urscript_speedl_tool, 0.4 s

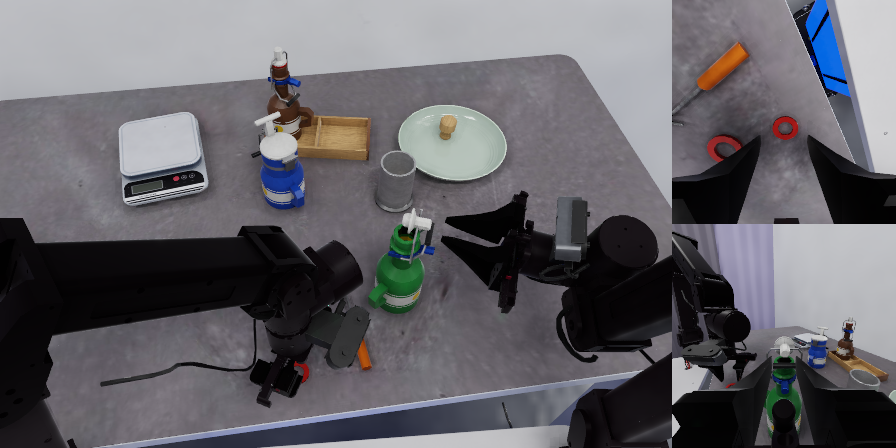R 144 527 387, -95 -7 29, 29 -1 96, 29. L -59 680 280, 0 100 1, -37 1 -93, 53. Camera 717, 0 80 60, 100 0 0

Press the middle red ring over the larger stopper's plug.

speedl(in_tool([0.000, 0.000, 0.000, 0.00, 0.00, 0.00]), a=5) # right
rq_move(168) # right
speedl(in_tool([-0.005, 0.009, 0.042, -0.02, 0.20, -0.02]), a=5) # left
rq_move(104) # left
